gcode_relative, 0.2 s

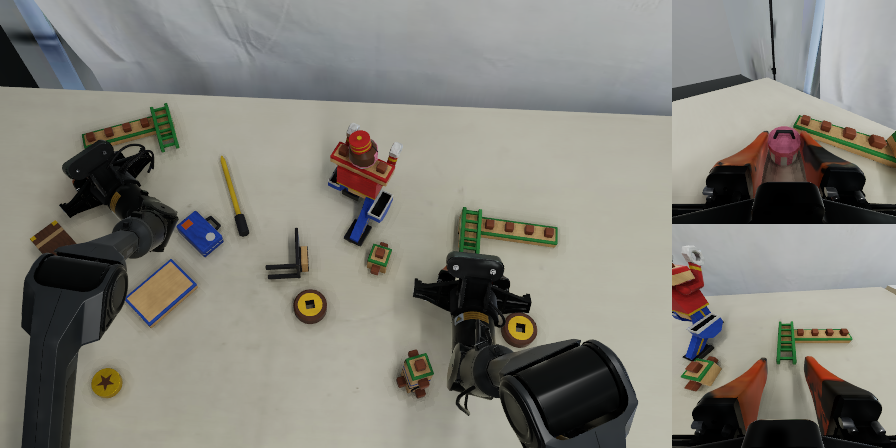R 396 -226 64, 86 -9 -50, -10 -99 1, 50. L 575 409 27, 66 69 -30, 72 -69 -2, 40. Camera -17 -42 989, 46 2 -89, 4 -100 0

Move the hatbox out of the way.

T1 G91 G1 X0.0 Y0.0 Z0.0 A0.0 B0.0 C0.0 S49.3
T2 G91 G1 X0.0 Y-0.1 Z-0.3 A0.1 B-0.2 C0.0 S0.0
